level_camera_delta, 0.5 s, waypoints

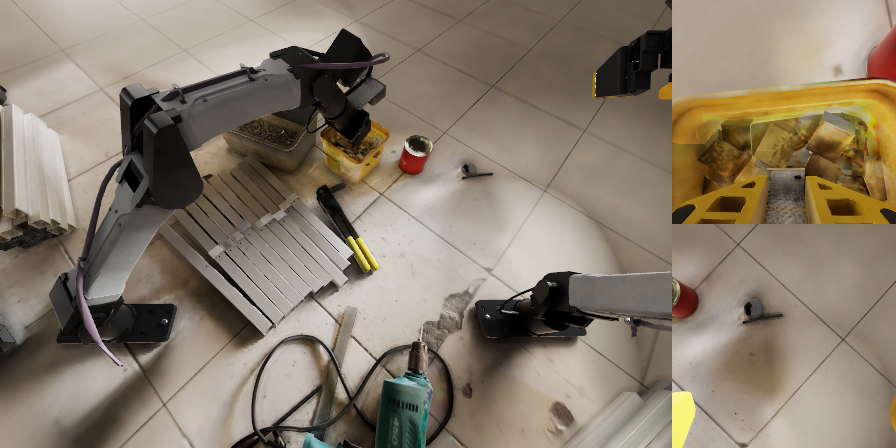R 438 235 351, 1 87 49, 100 -1 -1, 94. L 61 448 498, 44 81 40, 67 0 -74, 17. Camera 552, 2 88 47, 100 -2 0

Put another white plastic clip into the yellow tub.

R500500500 L499500501501500499520
